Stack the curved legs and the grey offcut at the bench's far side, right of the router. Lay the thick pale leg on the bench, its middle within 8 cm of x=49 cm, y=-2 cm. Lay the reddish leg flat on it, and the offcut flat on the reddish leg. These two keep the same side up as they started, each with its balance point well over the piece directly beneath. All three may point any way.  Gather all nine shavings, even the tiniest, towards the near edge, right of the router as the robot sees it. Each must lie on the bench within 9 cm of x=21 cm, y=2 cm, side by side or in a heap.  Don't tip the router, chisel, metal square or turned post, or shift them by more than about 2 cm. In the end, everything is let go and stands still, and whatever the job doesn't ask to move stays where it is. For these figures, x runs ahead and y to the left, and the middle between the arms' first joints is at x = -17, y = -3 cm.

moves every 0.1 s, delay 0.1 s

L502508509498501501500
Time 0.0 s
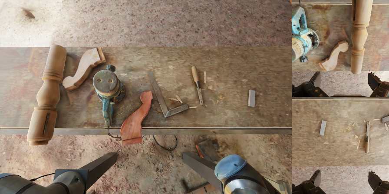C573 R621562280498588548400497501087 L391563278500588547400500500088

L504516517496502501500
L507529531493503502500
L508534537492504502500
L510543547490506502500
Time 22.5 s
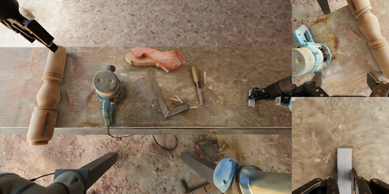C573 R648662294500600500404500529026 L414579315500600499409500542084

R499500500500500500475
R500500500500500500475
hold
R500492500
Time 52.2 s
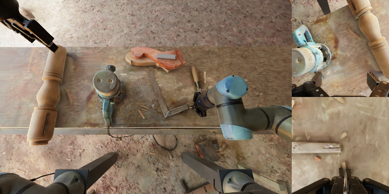C573 R564662281500600500513500401006 L414579315500600499409500542084

R500477501
R500483501
R500492501
hold
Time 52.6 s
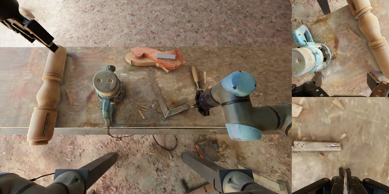C573 R564656281500600500513500401006 L414579315500600499409500542084

hold
R490494499
R479489498
R460488495
R450492494
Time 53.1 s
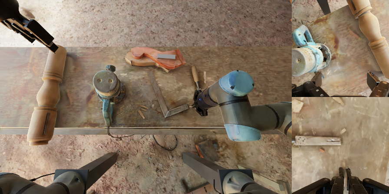C573 R559654281500600500513500401006 L414579315500600499409500542084

R437496491
R432498491
R428500490
R429501490
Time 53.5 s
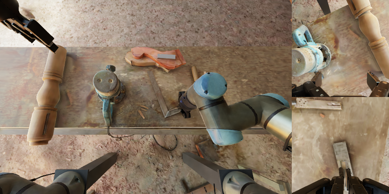C573 R537652278500600500513500401006 L414579315500600499409500542084

R430504490
R432506490
R442511492
R451514493
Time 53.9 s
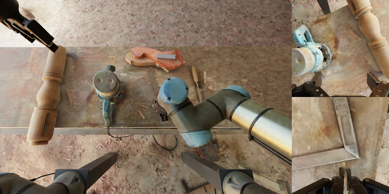C573 R512654275500600500513500401006 L414579315500600499409500542084

R469518496
R480519497
R493516498
R496513499
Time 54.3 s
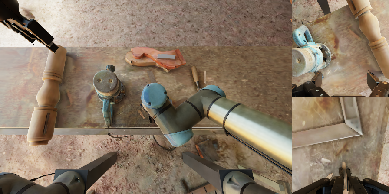C573 R501660273500600500513500401006 L414579315500600499409500542084

R499507500500500499514
R500504499500500499513
R500500499500500500513
hold
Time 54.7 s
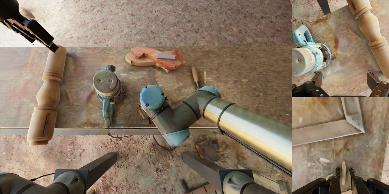C573 R501663273500600500512500401018 L414579315500600499409500542084

hold
hold
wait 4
R501489500
R503479501
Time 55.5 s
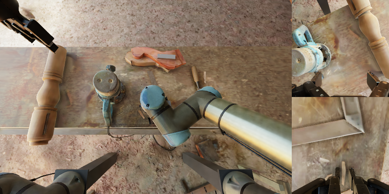C573 R501662273500600500513500401019 L414579315500600499409500542084

R518472503500502500500
R531473505500504500500
R551479506500512500500
R559484507500518500500
